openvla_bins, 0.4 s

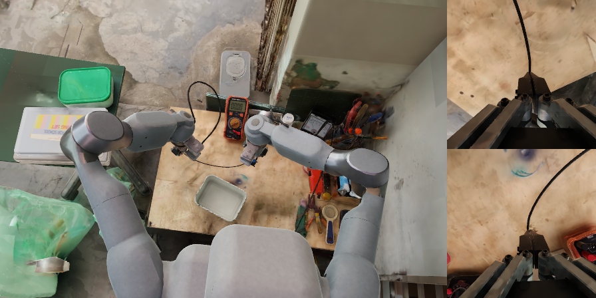R 121 23 1410, 2 28 96, -87 -47 15, 2. L -161 13 1407, -7 28 96, -65 72 -26, 2. Camera 1408, 1 -33 -94

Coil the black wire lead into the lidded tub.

124 138 107 130 116 99 0 137 129 112 129 148 180 0
